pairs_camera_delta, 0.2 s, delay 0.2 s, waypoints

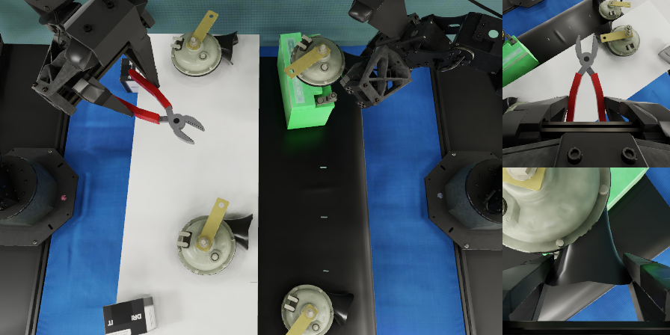R 170 -163 643, -42 -5 90, 60 -76 24, 49. L -146 -95 509, 41 53 74, -56 79 -25, 47. Camera 811, 0 -28 -96

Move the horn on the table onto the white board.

R: position x=-67 y=+12 z=-12 rotation rx=+1.8 ry=-5.9 rz=-9.5 grip=-44 | L: position x=+0 y=+0 z=+0 rotation rx=-0.2 ry=-0.2 rz=-0.4 grip=-2
